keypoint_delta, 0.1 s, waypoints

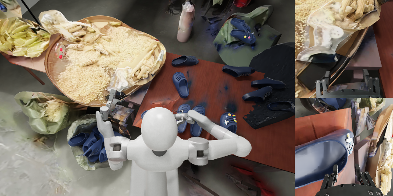R 115 1256 483, -75 62 24, -56 -78 28, 37. L -260 1187 624, 24 58 78, 95 0 -30, 70. Camera 1390, -1 88 47, 100 2 0

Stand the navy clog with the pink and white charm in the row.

R493501503501503497496496499
